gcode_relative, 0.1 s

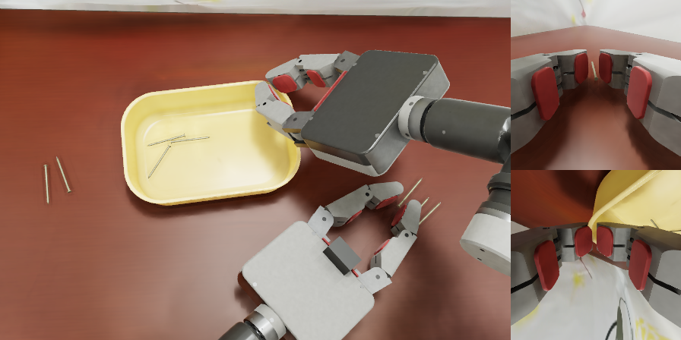R 634 52 58, 47 52 -71, -74 67 0, 9. L 465 -134 26, 59 -77 -24, -79 -61 0, 21. Camera 313 112 769, 27 -5 -96, -6 -100 3

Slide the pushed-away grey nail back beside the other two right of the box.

T2 G91 G1 X-0.2 Y0.1 Z-0.8 A0.0 B0.0 C0.0 S20.8
